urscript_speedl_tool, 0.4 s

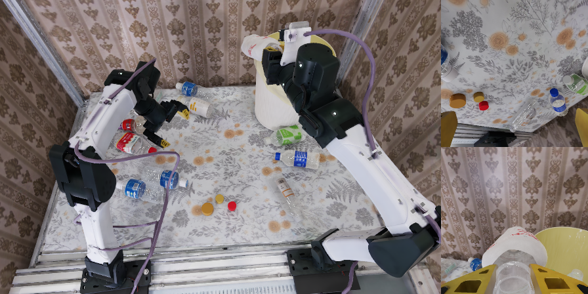R 124 394 526, -21 9 97, 98 3 21, 23. L -156 661 494, 44 89 6, 55 -32 77, 92. Camera 860, -2 84 54, 100 2 0

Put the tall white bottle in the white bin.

speedl(in_tool([0.056, 0.100, 0.024, -0.19, -0.17, -0.01]), a=5) # right
rq_move(255) # right
speedl(in_tool([0.001, 0.000, 0.000, 0.00, 0.00, 0.00]), a=5) # left
rq_move(0) # left
